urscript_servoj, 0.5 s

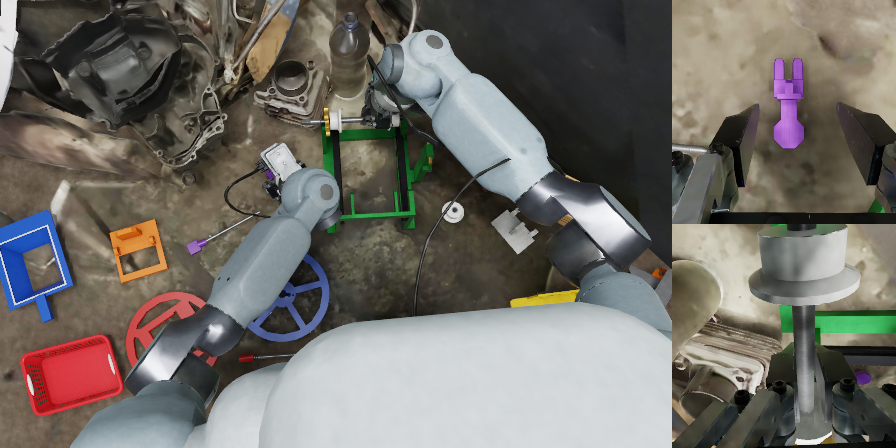R joints -25 74 -16 68 145 30 69, 543 -47 164, 13 25 -96, -99 4 -12, 12. L joints 50 -78 11 -74 -72 12 -66, 476 140 61, 43 24 -87, 52 -85 1, 51. Camera 104 48 1194, 22 -2 -98, -9 -100 0
servoj([-0.4405, 1.2864, -0.2776, 1.1820, 2.5324, 0.5272, 1.2039]) # right
rq_move(225) # right
servoj([0.8789, -1.3699, 0.1949, -1.2958, -1.2541, 0.2067, -1.1453]) # left
rq_move(126) # left

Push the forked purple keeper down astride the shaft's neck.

servoj([-0.4415, 1.2836, -0.2755, 1.1811, 2.5394, 0.5141, 1.2015]) # right
rq_move(255) # right
servoj([0.8789, -1.3681, 0.1949, -1.2925, -1.2529, 0.2067, -1.1456]) # left
rq_move(129) # left
